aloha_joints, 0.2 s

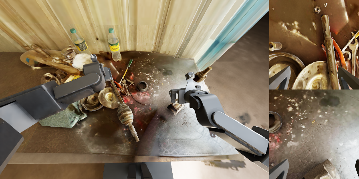R joints -4 42 43 -125 -21 -46 60, 453 -216 139, 67 4 -74, 12 -99 5, 99. L joints 40 -35 -67 107 38 81 -76, 543 217 136, 41 14 -90, 31 -95 0, 72. Torso joints 60. Base. Camera 218 30 572, 50 -1 -87, -1 -100 0
[0.696, -0.611, -1.176, 1.865, 0.656, 1.413, -1.335, 0.72, -0.068, 0.725, 0.758, -2.188, -0.375, -0.804, 1.039, 0.99, 0.060, 0.000, 0.000, 0.000]

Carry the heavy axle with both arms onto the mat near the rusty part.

[0.696, -0.560, -1.212, 1.832, 0.623, 1.471, -1.325, 0.65, -0.071, 0.620, 0.866, -2.223, -0.178, -0.819, 1.177, 0.99, 0.060, 0.000, 0.000, 0.000]
